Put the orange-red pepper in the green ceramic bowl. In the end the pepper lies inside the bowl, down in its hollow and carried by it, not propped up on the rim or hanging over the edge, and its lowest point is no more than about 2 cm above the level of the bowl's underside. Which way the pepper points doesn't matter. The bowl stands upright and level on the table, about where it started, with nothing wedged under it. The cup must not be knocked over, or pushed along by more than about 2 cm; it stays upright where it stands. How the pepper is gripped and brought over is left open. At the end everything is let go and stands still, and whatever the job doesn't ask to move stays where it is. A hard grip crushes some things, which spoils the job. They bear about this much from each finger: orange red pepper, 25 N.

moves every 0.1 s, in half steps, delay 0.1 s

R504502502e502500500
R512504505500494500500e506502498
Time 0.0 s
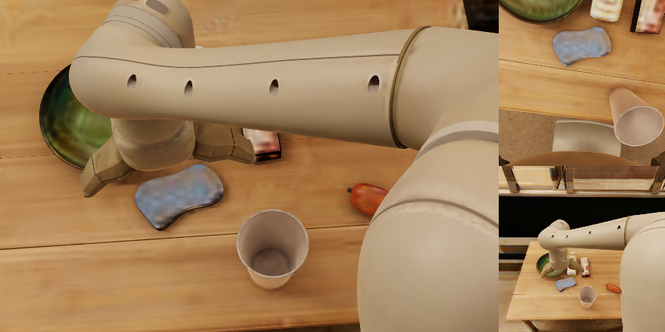C567 R480723339503600498403503477205e540606289

R527508511500490500500e514504499
R543514518500486502500e524508497
R555518521500482502500e530510495
R567520523500480502500e536510494
R575522524502478502500e540512492
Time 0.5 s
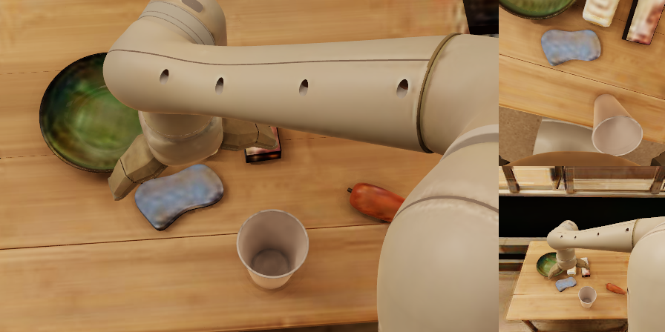C567 R490726342502600498408502462205e545608288

R587526524502476502500e545514490
R593528521500472502500e549516490
R599530521500472502500e551518488
R603532517500472502500e553518485
R606532511502470502500e555518481
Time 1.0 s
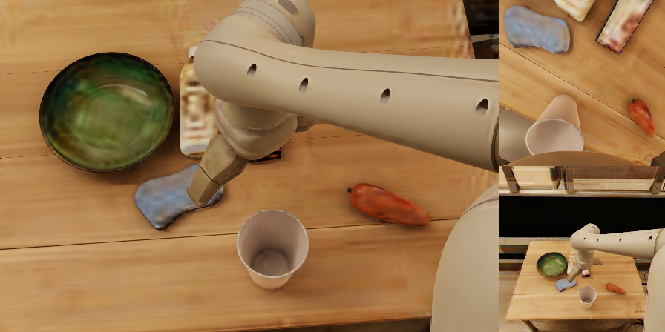C567 R512733348501600500423500437205e556611286

R606532507502470502500e555518479
R604530501500472500500e555520477
R600530499500474500500e551520476
R594530495500474502500e549518476
R588526492502476502500e545516474
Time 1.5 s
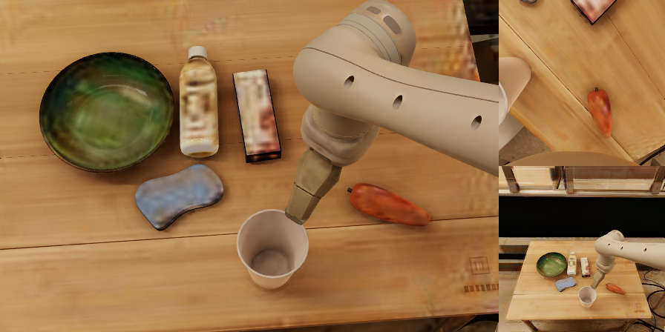C567 R538741349499600501447501415205e569616280

R581524490502480500500e539514476
R569520489500482500500e533512480
R555518491500486502500e527512483
R542512494500492500500e521508487
R526508495500496500500e512506491
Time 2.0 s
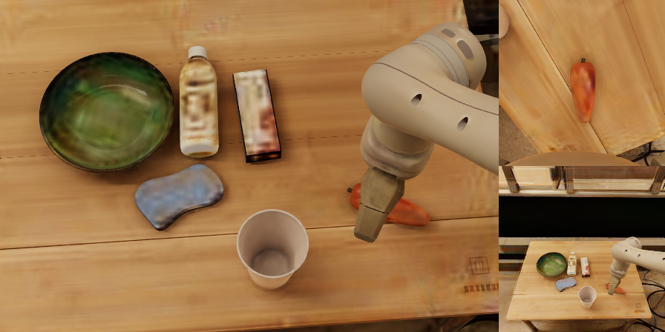C567 R551745348499600502460501409205e576618276

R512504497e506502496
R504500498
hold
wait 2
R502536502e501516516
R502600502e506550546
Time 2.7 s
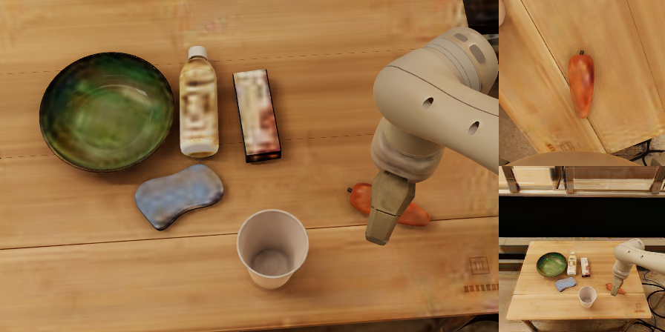C567 R553747348498600503460502408205e577620277

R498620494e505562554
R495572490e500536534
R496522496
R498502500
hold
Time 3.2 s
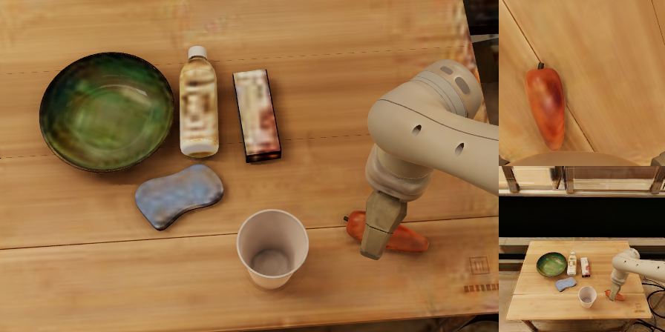C567 R553762347499600502460501408205e578627283

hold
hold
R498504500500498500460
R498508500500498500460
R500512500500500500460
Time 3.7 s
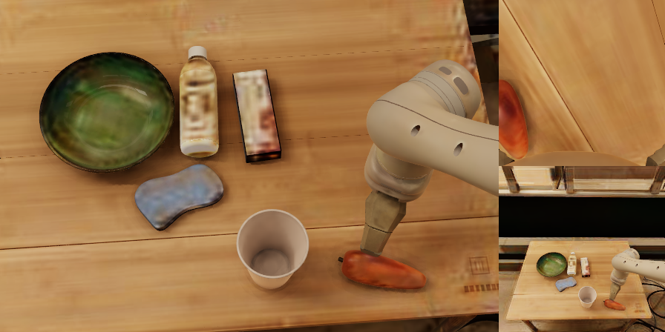C567 R553763347498600502461501408173e578627283

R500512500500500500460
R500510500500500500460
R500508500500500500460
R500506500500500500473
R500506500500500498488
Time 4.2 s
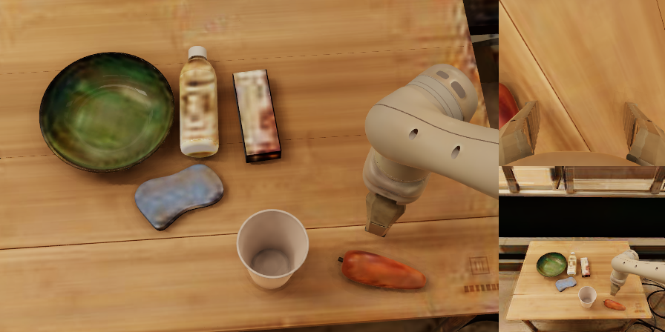C567 R553765347498600502460501408104e578629285

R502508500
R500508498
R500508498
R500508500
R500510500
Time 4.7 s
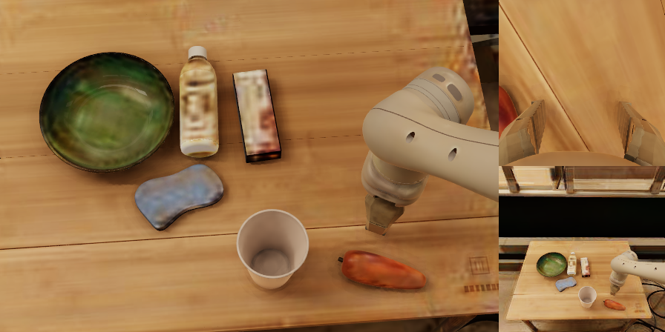C567 R553766347499600502461501408103e577629285

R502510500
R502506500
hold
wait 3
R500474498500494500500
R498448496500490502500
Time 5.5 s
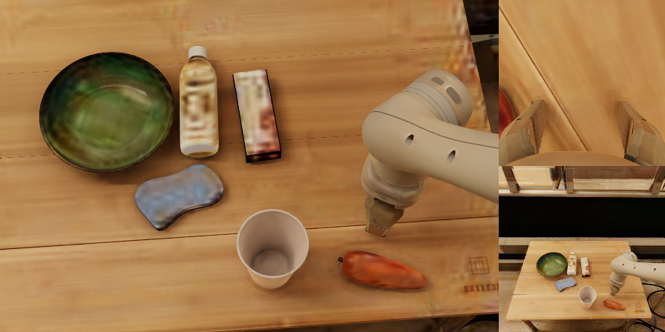C567 R552765347499600501464501407103e578628283

R497438480500492502500
R500440464500492500500
R500460462500492498500
R501480470
R499490470502496500500
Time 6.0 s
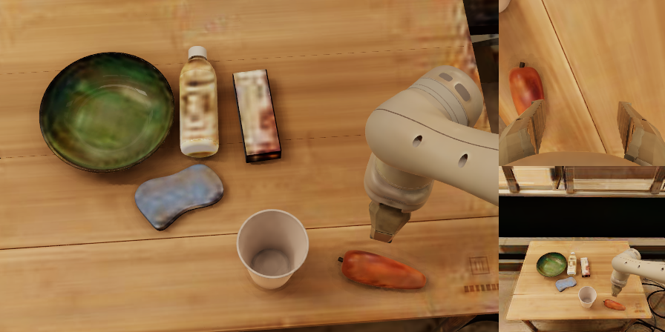C567 R551756340499600501469500405103e578621277

R497490472
R499490472500496500500
R501492482
R499498480
R497502474500498500500
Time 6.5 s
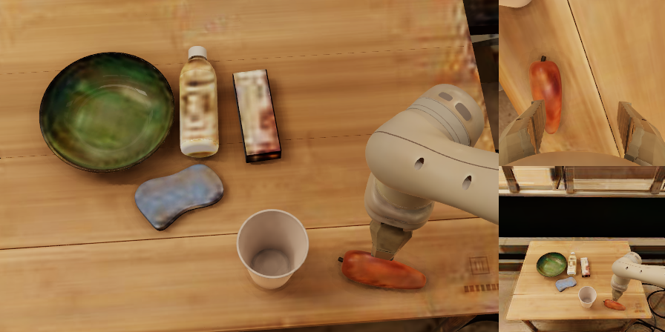C567 R550755334498600501472501404103e579619273

R499502470500496500500
R499502472500496500500
R497502472500496500500
R499500480
R501506484
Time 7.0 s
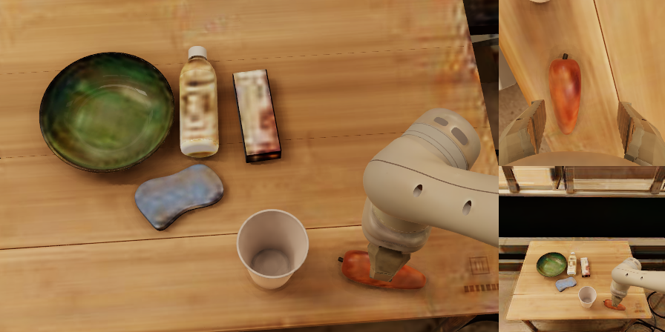C567 R549756327498600501476500403103e579618270

R499514486
R499516484
R499516482
R499514484
R499512486
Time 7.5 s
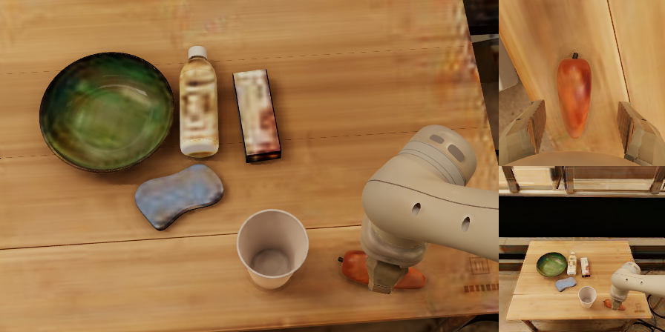C567 R549760324498600501475501403103e580618271

R500508490
R500510494
R500512496
R500512494
R500512494
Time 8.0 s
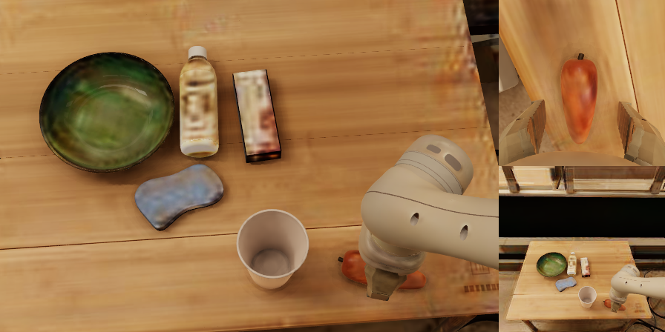C567 R549762323498600501475501403103e580619271

R500510496
R500510496
R500510496
R500508496
R500508498
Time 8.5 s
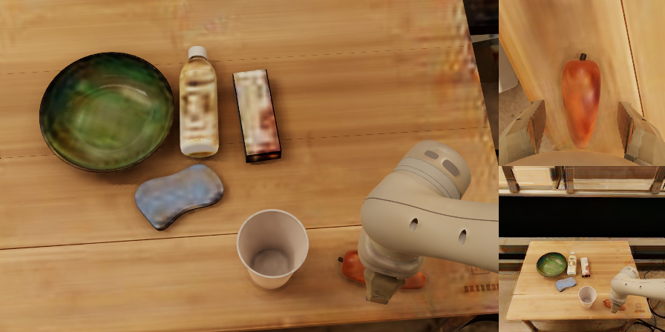C567 R549765322498600501475501403103e581621272

R500508498
R500508498
R500508498
R500508498
R500508498
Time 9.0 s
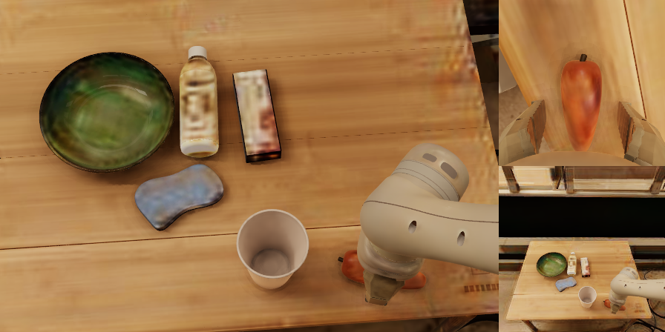C567 R549767322498600501475501403103e581622274

R500510498
R500508498
R500504498
hold
hold
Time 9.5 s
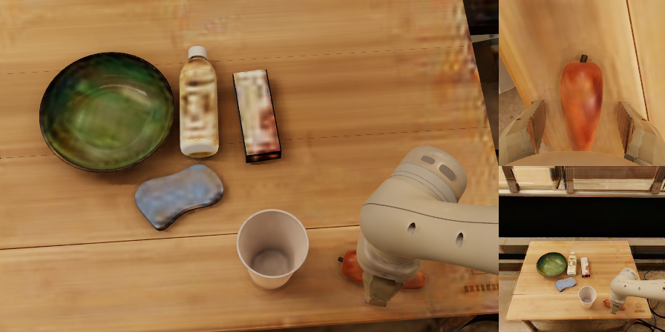C567 R549768322498600501475501403103e581622274

hold
R500502498500500500494
R500500498500500500494
R500500500500500500487
R500500500500500500487
R500500500500500500487
R500500500500500500487
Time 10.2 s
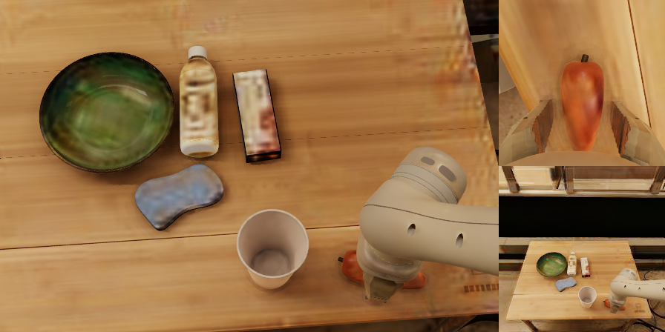C567 R549768322498600501475501403084e581622274

R500500500500500500487
R500500500500500500487
R500500500500500500487
R500500500500500500487
R500500500500500500487
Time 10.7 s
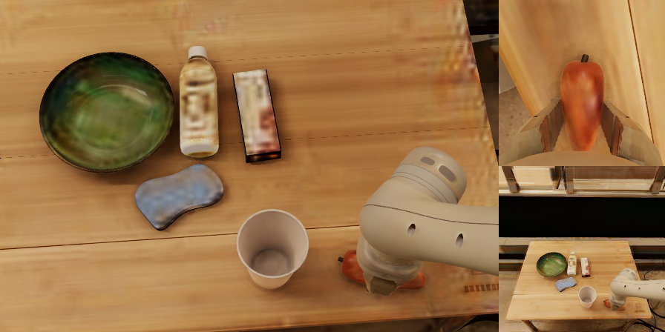C567 R549768322498600501475501403060e581622274

R500500500500500500487
R500500500500500500487
R500500500500500500487
R500500500500500500487
R500500500500500500487
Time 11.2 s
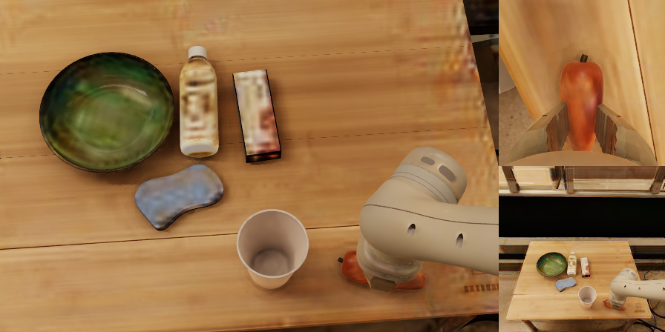C567 R549768322498600501475501403042e581622274

R500500500500500500487
R500500500500500500487
R500500500500500500494
R500500500500500500494
R500478500500500500494
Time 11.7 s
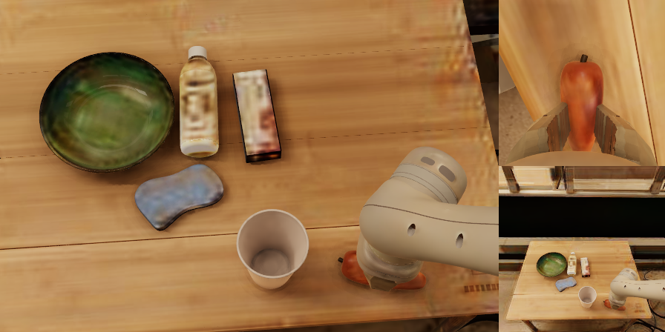C567 R549768322498600501475501403040e580621273

R498456502500500500504
R497430514
R495416524
R490416538
R486422547
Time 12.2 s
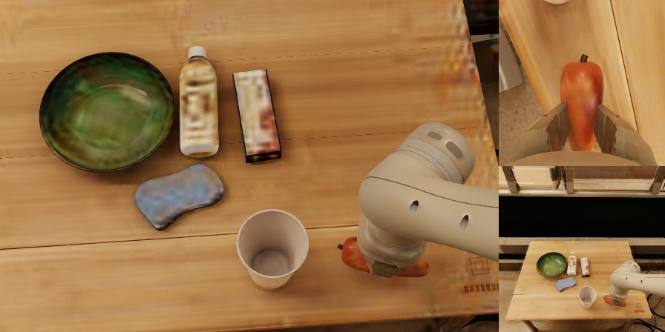C567 R548752325498600500475500403040e578616269

R479430557
R475436563
R473442567
R471448569
R480470541
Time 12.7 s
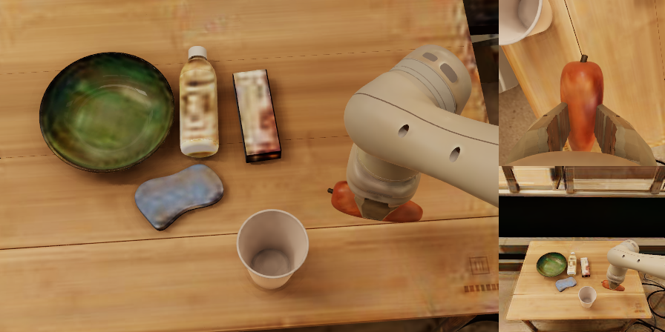C567 R541736342498600501475501403040e575612270

R491492514
hold
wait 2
R489500511500498500500e496504510
R456504544500492502500e480516543
R406512581500486504500e456534584
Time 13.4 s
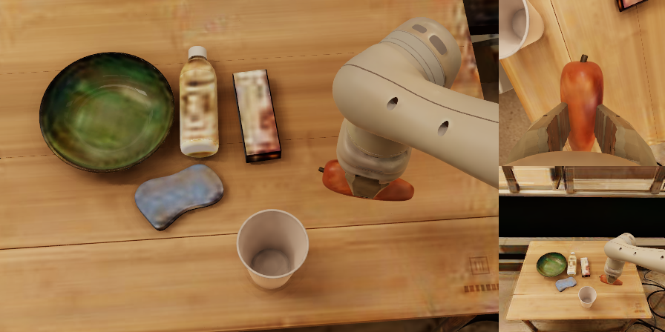C567 R536735349498600501478501402040e567616280

R357522607500480504500e426552620
R318534617500474502500e395566639
R286542614498470502500e365576643
R265550599498468500500e341582636
R262554576498470498500e328584616
